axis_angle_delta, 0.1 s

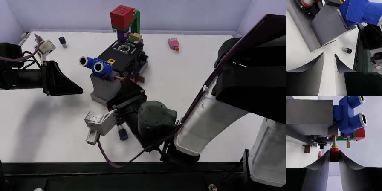R 253 6 135, 84 53 1, -1 0 100, 21. L 283 163 85, 25 -95 -19, -68 -31 66, 23. Camera -85 -25 483, 64 -4 -76, -3 -100 3

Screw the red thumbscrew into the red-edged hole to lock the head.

right position: 0.3 0.7 -0.3; rotation: -0.97 0.23 -0.06 0.9; gripper: 0.0
left position: 0.0 0.0 0.0; rotation: 0.52 0.02 0.85 0.1; gripper: 2.4
